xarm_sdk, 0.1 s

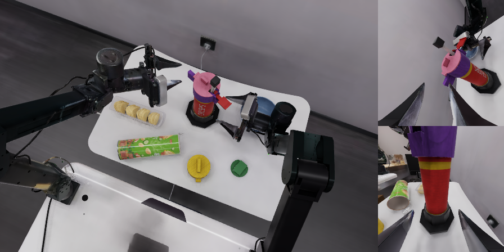R 411 -72 96, 5 100 -7, 100 -4 1, 87. L 396 83 268, 57 -78 -24, -58 -18 -80, 46. Camera 75 -68 912, 28 10 -95, 34 -94 0
right.set_servo_cartesian([411.3, -71.9, 96.2, 170.0, -85.7, 97.4])
right.set_gripper_position(842)
left.set_servo_cartesian([396.3, 83.4, 267.6, -106.5, -33.7, -134.5])
left.set_gripper_position(449)

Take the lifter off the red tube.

right.set_servo_cartesian([408.9, -71.3, 96.4, 174.8, -86.0, 93.3])
right.set_gripper_position(850)
left.set_servo_cartesian([397.9, 93.3, 246.6, -99.8, -22.7, -136.2])
left.set_gripper_position(454)
